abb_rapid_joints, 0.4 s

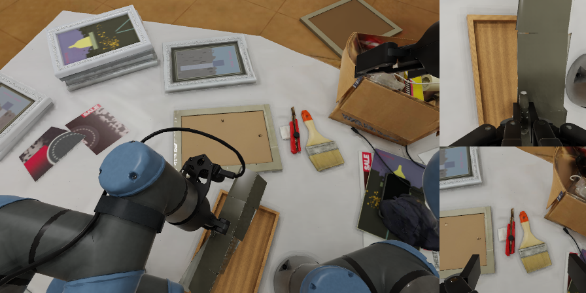R joints -72 -53 -113 -76 82 15, 374 -309 409, 48 0 -88, 1 -100 0, 88. L joints -102 -48 -142 -83 69 11, 135 -12 160, -13 -34 -93, -36 -86 37, 9. Camera 81 -27 719, 42 1 -91, 2 -100 0
T_ROB_R: MoveAbsJ [-71.9,-53.3,-112.9,-75.9,81.5,14.8], vmax, fine, tool0;
T_ROB_R: g_MoveTo 87.6;
T_ROB_L: MoveAbsJ [-102.2,-48.3,-141.6,-83.4,69.2,10.5], vmax, fine, tool0;
T_ROB_L: g_MoveTo 9.0;

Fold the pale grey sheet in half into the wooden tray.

T_ROB_L: MoveAbsJ [-115.9,-38.7,-150.7,-78.2,65.2,-4.2], vmax, fine, tool0;
T_ROB_L: g_MoveTo 0.1;
